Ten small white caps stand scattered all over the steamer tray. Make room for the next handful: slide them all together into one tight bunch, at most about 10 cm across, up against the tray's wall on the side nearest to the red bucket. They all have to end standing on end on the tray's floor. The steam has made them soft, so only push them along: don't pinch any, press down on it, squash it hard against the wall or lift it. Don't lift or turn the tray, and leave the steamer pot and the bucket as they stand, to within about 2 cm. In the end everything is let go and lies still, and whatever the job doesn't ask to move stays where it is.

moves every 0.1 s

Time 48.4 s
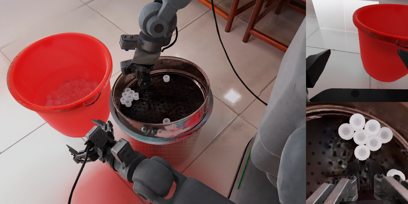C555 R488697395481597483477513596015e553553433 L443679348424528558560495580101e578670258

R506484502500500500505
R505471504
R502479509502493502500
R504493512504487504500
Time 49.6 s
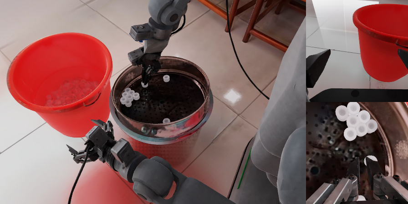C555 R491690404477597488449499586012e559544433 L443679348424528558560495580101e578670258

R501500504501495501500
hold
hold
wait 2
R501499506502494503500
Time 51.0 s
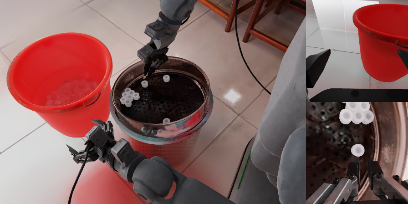C555 R493689412468594488426483566012e564542436 L443679348424528558560495580101e578670258

R504500507502494503500
R503500504501495502500
R502500501
hold
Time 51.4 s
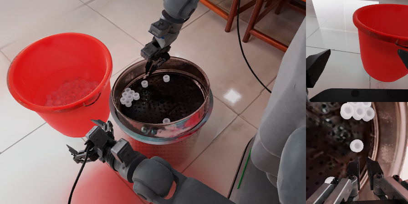C555 R494689414466593488423480561012e565542437 L443679348424528558560495580101e578670258

hold
hold
R500513497500502498500
R500525494500504496500
R500521493500503496500
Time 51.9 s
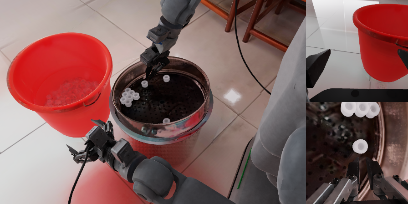C555 R494695412469594489425483564012e562545436 L443679348424528558560495580101e578670258

R498510495
R496503497498500500500
R497502496496499500500
R494501497497499500500
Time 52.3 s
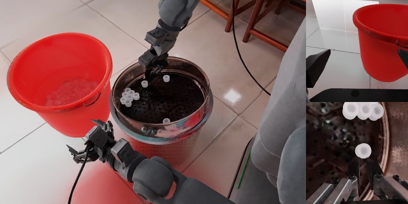C555 R493697411470594486425486564012e560548437 L443679348424528558560495580101e578670258

R493501497498500499500
R492501495
R492501496498500500500
R493501495e499507503
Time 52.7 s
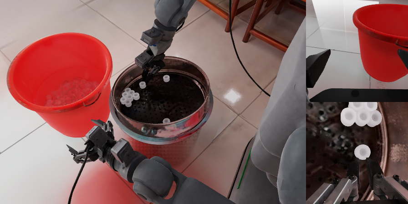C555 R491697409471594483424488564012e559549436 L443679348424528558560495580101e578670258

R492501496499500499500
R492502496
R492502496
R493501496
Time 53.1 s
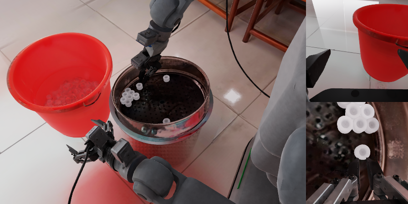C555 R488697408472594483424489564012e557551436 L443679348424528558560495580101e578670258

R493501495499500499500
R493501495
R493502496e499507503
R493502496e500508504
